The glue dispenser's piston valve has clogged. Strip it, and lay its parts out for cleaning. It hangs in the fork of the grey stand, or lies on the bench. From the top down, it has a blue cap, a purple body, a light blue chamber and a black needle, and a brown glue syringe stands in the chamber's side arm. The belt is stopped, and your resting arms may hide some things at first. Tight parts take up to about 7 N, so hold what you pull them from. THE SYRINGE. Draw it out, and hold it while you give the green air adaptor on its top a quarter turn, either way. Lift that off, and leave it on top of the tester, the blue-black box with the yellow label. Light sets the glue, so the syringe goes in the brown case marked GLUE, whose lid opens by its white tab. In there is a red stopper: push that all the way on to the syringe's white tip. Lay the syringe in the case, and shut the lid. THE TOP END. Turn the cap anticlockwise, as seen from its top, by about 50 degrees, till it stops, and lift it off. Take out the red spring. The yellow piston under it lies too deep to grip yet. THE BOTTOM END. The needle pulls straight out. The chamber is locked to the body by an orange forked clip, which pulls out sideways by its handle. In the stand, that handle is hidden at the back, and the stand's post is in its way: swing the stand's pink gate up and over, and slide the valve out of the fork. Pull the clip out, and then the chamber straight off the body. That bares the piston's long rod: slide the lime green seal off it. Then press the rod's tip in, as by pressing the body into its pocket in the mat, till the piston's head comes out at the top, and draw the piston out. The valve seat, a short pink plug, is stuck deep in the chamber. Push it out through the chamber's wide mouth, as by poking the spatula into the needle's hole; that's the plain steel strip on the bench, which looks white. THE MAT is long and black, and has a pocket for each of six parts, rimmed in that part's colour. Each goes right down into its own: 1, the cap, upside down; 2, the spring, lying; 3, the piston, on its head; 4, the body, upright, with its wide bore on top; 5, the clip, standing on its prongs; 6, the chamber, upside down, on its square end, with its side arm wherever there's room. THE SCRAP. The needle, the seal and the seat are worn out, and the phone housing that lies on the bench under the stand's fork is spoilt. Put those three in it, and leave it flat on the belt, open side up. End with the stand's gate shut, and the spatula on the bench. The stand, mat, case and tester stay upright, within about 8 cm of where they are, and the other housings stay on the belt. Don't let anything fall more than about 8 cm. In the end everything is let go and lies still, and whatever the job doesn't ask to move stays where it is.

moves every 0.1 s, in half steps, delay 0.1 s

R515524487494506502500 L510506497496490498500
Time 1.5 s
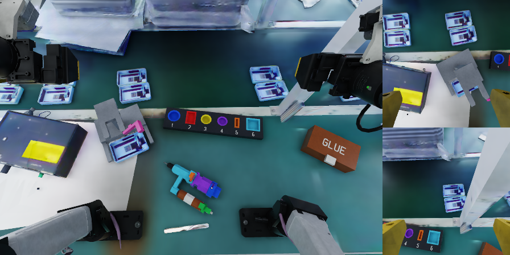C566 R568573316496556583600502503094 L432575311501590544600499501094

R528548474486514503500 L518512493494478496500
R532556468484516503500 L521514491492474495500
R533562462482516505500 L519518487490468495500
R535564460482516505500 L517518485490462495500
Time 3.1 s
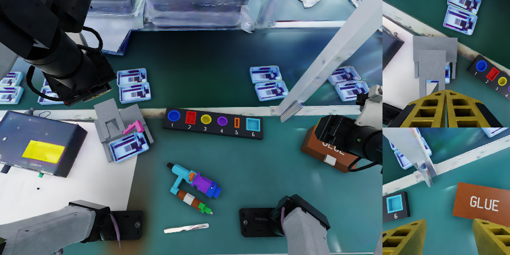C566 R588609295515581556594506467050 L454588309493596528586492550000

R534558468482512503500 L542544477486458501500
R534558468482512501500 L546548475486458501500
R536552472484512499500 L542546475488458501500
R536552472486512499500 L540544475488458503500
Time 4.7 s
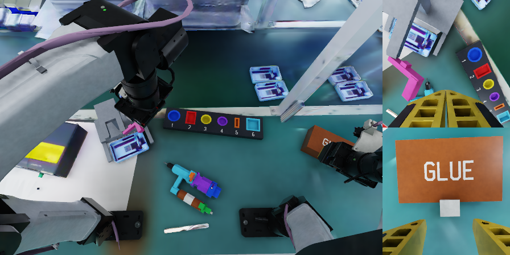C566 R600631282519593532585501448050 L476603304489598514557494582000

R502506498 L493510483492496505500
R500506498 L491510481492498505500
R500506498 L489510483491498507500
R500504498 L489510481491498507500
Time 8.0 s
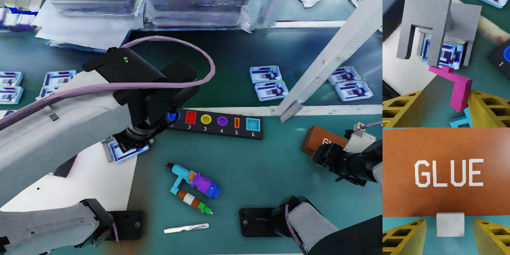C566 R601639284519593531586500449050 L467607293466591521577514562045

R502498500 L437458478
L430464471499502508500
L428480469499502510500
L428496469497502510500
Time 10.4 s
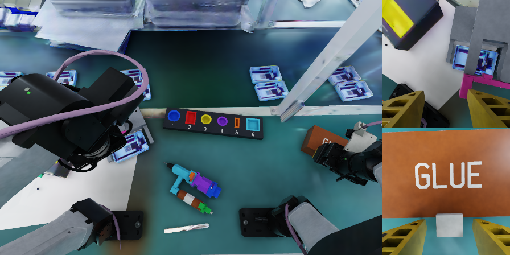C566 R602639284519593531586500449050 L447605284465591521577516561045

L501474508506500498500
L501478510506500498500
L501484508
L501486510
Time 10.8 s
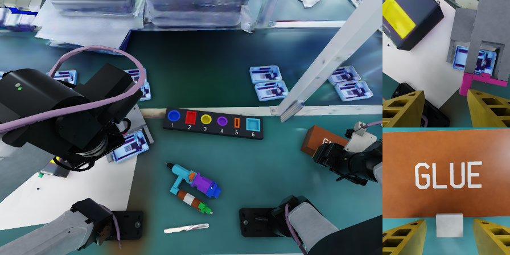C566 R602639284519593531586500449050 L447603283464591521577516561045

L501486510506500498500
L503486510506500498500
L501488510
L500492506
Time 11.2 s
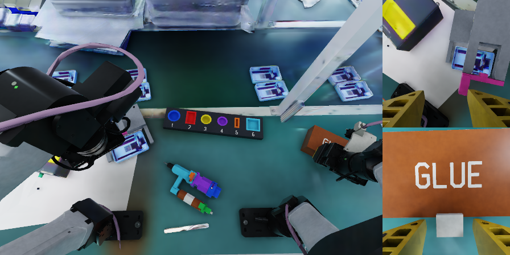C566 R602639284519593531586500449050 L448602284465591522578515561045

L500496504
hold
hold
hold
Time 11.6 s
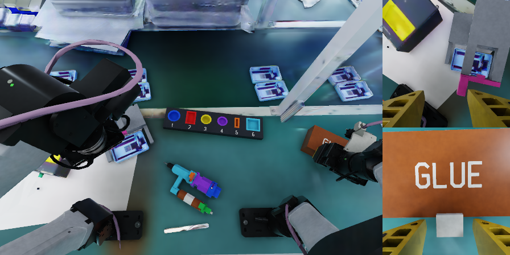C566 R602639284519593531586500449050 L448601285465591523577514562045

hold
R500500500502500500474
R500500500502500500474
R498500502502500500485
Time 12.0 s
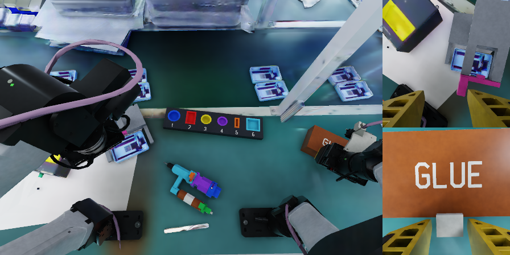C566 R602639284519593531586500449026 L448601285465591523577514562045

hold
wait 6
R502474504
R503448508
R511426519
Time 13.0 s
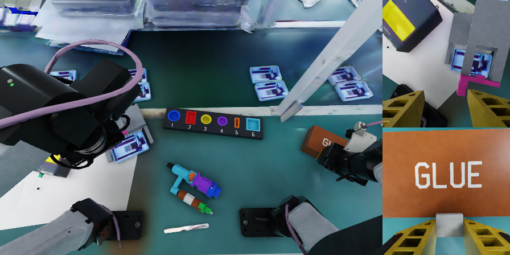C566 R601637284518593531586500449026 L448601285465591523577514562045

R518414529
R523416540
R529424548
R536436557
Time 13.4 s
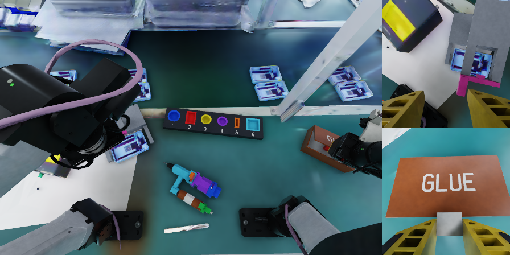C566 R603627287518593531586501449026 L448601285465591523577514562045

R540442565
R545450575504500496507
R552456584507500492500
R542470565507502492500
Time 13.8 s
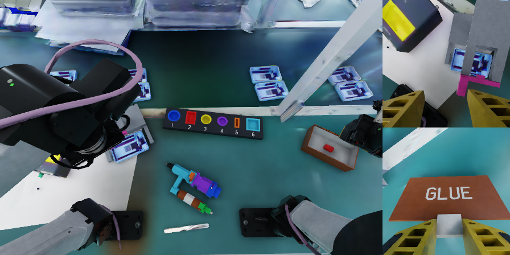C566 R608618296516594529586501449026 L448601285465591523577514562045

R540484561507502492500
R538492557506502494500
R542494563506502494500
R535498552506502494500
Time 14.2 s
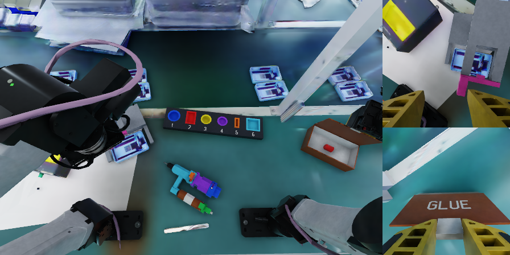C566 R612616303517594530586501449026 L448601285465591523577514562045

R531504544504502494500
R528508538504502494500
R529510540
R528512538
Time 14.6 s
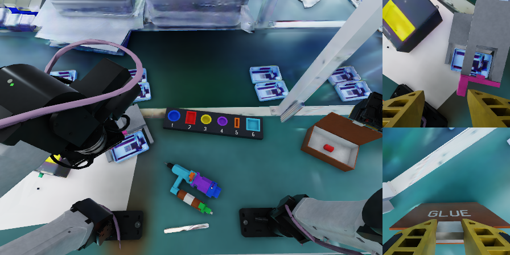C566 R614616307517593531586501449026 L448601285465591523577514562045

R526512534
R524514530
R522514528
R522514526
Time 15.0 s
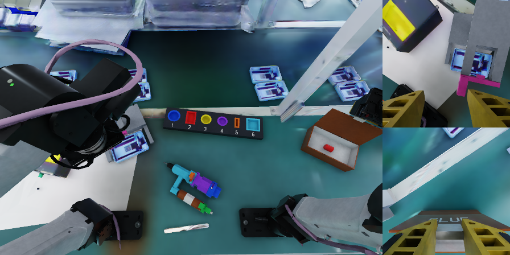C566 R616616310518593532586501450026 L448601285465591523577514562045

R519514521
R515512515
R513510511
R511510509
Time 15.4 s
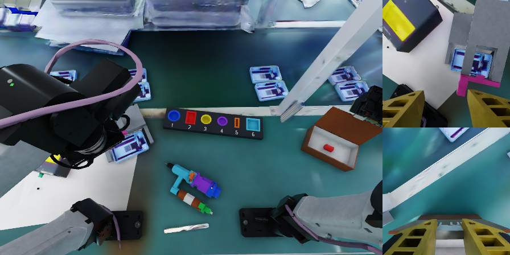C566 R617617312518593533586501450026 L448601285465591523577514562045

R511510509
R511510509
R511510509
R510508505
R506506498
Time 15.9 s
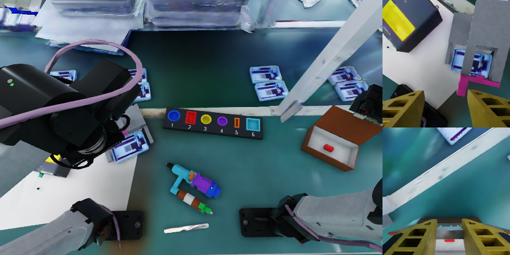C566 R618617313519592533587500450026 L448601285465591523577514562045

R502504494
R501502492
R501502492
R498502494496502502520
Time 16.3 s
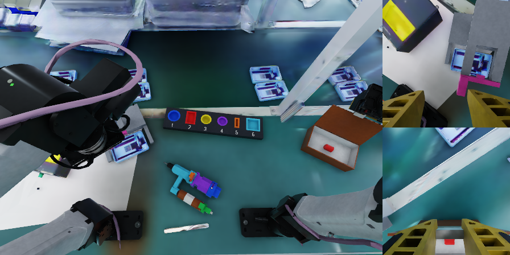C566 R619618314519592534587500450026 L448601285465591523577514562045

R498502494498500502520
R496500496498500502512
R498494496
R496494498
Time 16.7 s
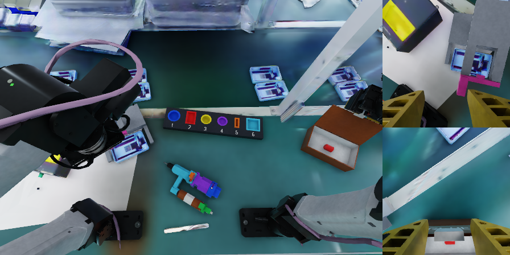C566 R619619314519593532586501449045 L448601285465591523577514562045

R498494498
R493478489 L477496518500490504500
R487464483498496500500 L455490539500480506500
R484450477 L438486556501474508500
R489454481 L455488545501484508500
R481466483500492496500 L457486547501486508500
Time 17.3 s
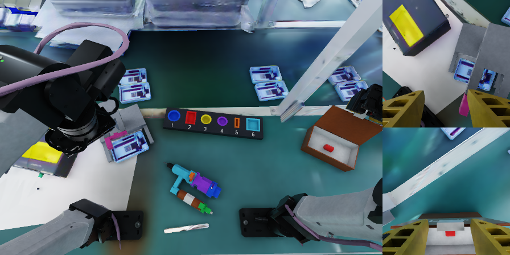C566 R617614311518594531586501449045 L440600291460590517568517572045

R471480482498488498500 L450484551501484508500
R463484481496484500500 L436482560501476510500
R444488470494476500500 L453488543501484508500
R424492463492470501500 L476494522502494506500
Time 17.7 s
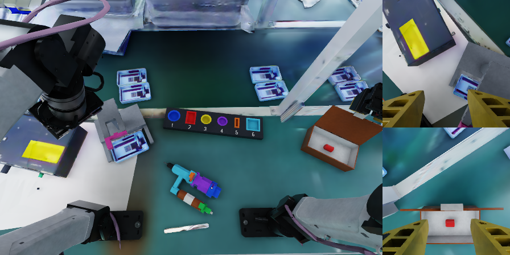C566 R614611309517594530587500451045 L433598298456589513560519578045

R417496458490468503500 L494496506
R413498456488466505500 L496496502
R411502456485466507500 L496496502
R405506453485464507500 L496496502
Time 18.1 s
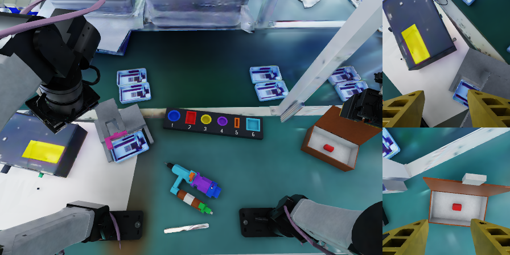C566 R602608303512595528594498466045 L432598300454588512559520578045

R428508463487472507500 L498498502
R428508463487474507500
R422510463485472507500
R407512460483468507500
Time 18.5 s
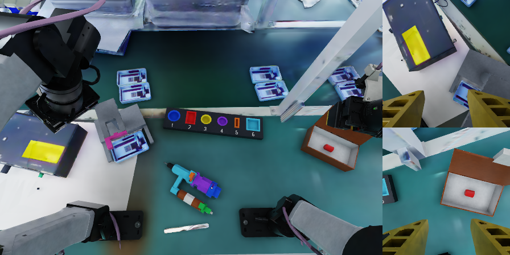C566 R591608298506597524598499479045 L431598300454588513559520578045

R430510463488476505500
R432512469486478505500
R425516477484476505500
R409518480482472507500
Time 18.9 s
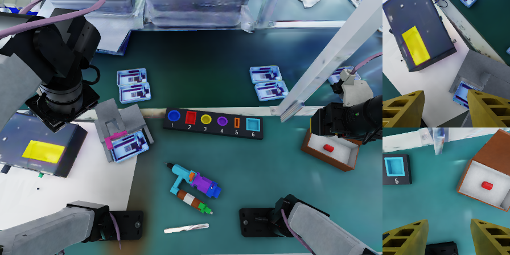C566 R581608295502598520600499491045 L431598300454588513559520579045

R407518486482474507500
R410518492482478505500
R412518500482478505500
R440516500486488503500
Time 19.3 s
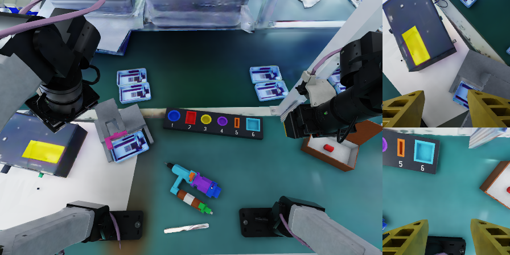C566 R565609295497599513599502510045 L431597300454588513559520579045

R443516506488488503500
R435512512492486501500
R419514517490478501500
R439510514494484502500
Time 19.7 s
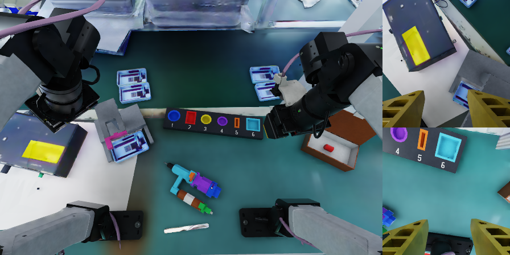C566 R554612296495600505598504521045 L431597300454588513559519579045

R441512512496486502500
R433514510496484502500
R415518512496476502500
R435516512498482502500
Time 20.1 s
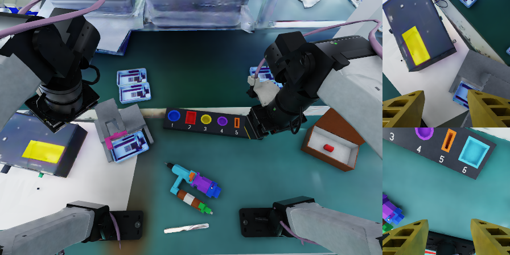C566 R544614297495600500594504533045 L431597300454588513559519579045

R437518508498484502500
R432518503498482502500
R416524498496474502500
R436518500498482502500
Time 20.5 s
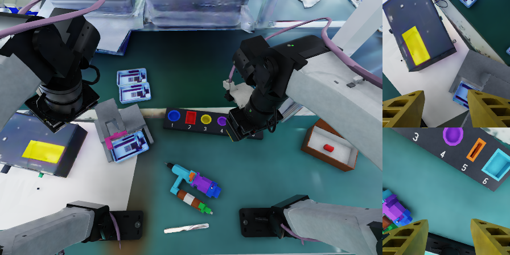C566 R532618297497600496589505546045 L431597300454588513559519579045

R438520496498482502500
R432522491500480502500
R417528486498474502500
R437524490498480502500
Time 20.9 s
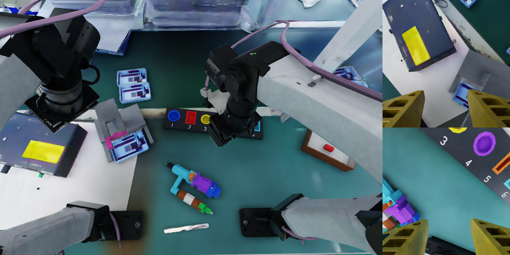C566 R523621295498600495583505555045 L431597300454588513559519579045

R439524490500482502500
R435524484500480500500
R422532475500474500500
R439526482500480500500
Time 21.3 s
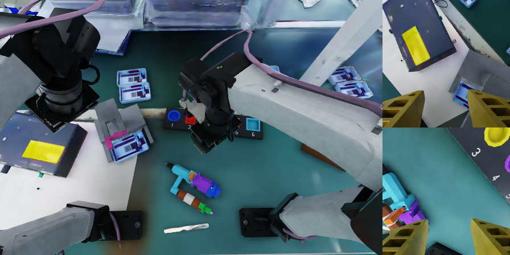C566 R513625293499600494575504566045 L431597300454588513559519579045

R443528480502480500500
R439528476502478498500
R432534469502476498500
R444530474502480498500
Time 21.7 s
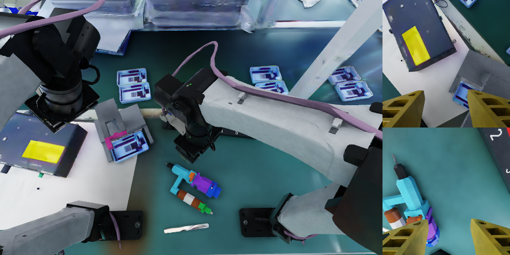C566 R504629288502600494566504575045 L431597300454588513559519579045

R457526479502484498500
R463520483504488500500
R465520486504488498500
R467520484504488498500
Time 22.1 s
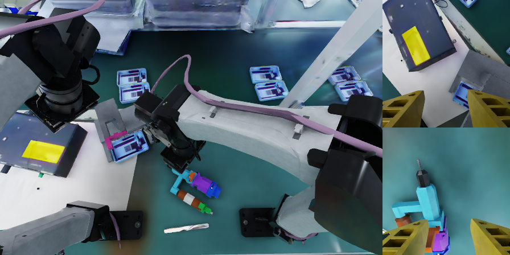C566 R496633283503600495557503582045 L431597300454588513559519579045

R473518488504490498500
R479516491504492498500
R480514493502494498500
R482514493502494498500
